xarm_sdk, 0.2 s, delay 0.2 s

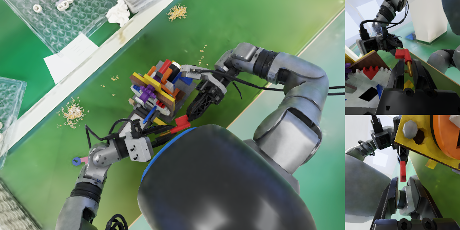R 146 -98 133, -12 99 -9, 37 -4 -93, 20. L 153 -41 134, -40 -90 -14, -83 43 -36, 12. Camera 91 14 765, 14 -13 -98, -69 -72 0
right.set_servo_cartesian([145.9, -97.6, 133.1, -95.7, -21.0, 9.0])
right.set_gripper_position(213)
left.set_servo_cartesian([152.8, -40.6, 133.5, -111.1, -67.1, 175.5])
left.set_gripper_position(126)

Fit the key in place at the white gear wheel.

right.set_servo_cartesian([146.5, -84.7, 133.7, -95.3, -21.8, 8.4])
right.set_gripper_position(203)
left.set_servo_cartesian([152.8, -40.5, 133.3, -111.4, -67.1, 175.8])
left.set_gripper_position(0)
